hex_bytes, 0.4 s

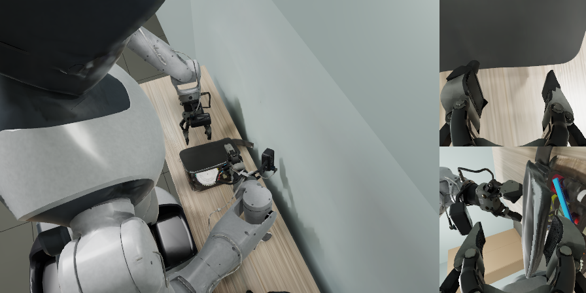R 29 874 444, -29 41 87, 12 91 -39, 75. L -79 941 538, 17 70 -69, -97 0 -24, 69. Camera 982, 0 88 48, 100 0 0

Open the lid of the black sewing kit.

7EF6108E06E57F380860E8298706C783C8BB7B36DD
